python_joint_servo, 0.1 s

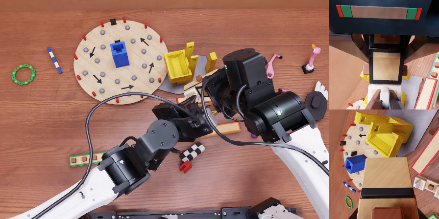R joints 25 75 77 -52 -1 77, 318 -102 278, 56 28 -78, -60 -51 -62, 31. L joints -54 73 47 8 -17 33, 281 -56 277, 77 -57 -28, -61 -52 -60, 5. Camera 48 24 895, 32 -2 -95, -3 -100 1
right.servo_j([0.437, 1.317, 1.345, -0.914, -0.023, 1.353])
right.gripper.move(0.031)
left.servo_j([-0.950, 1.275, 0.826, 0.145, -0.301, 0.583])
left.gripper.move(0.005)

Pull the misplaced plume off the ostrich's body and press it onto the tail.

right.servo_j([0.420, 1.328, 1.328, -0.897, -0.022, 1.343])
right.gripper.move(0.000)
left.servo_j([-0.958, 1.267, 0.839, 0.134, -0.305, 0.576])
left.gripper.move(0.000)
